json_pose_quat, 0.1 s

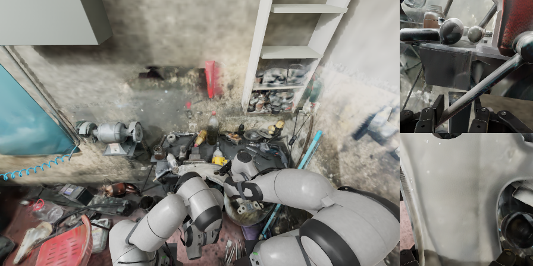R 336 -170 125, 0 1 -100, 64 -77 -1, 85. L 338 142 -37, 96 18 -21, 21 -97 10, 45. Camera -57 32 1088, 67 0 -74, -3 -100 -2
{"right": {"position": [0.336, -0.170, 0.125], "rotation": [0.003, -0.941, -0.339, 0.001], "gripper": 0.085}, "left": {"position": [0.338, 0.142, -0.037], "rotation": [0.026, -0.770, -0.115, -0.626], "gripper": 0.045}}

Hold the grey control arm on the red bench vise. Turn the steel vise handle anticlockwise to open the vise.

{"right": {"position": [0.340, -0.168, 0.130], "rotation": [0.003, -0.941, -0.338, 0.001], "gripper": 0.082}, "left": {"position": [0.336, 0.113, -0.051], "rotation": [0.011, -0.779, -0.096, -0.620], "gripper": 0.005}}
